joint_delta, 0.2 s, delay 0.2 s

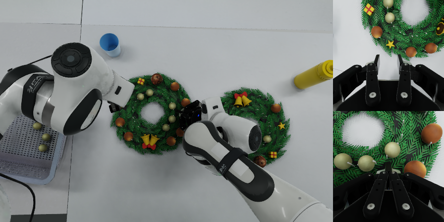R joints 8 19 25 -124 70 170 -97, 556 -58 31, 30 54 -79, 87 -48 0, 0. L joints -14 13 -13 -101 5 116 44, 589 170 164, 3 1 -100, -94 -34 -3, 37. Camera 435 1 867, 15 -1 -99, 2 -100 1

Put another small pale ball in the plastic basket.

R501518498504497504494501 L431702485699548479491499
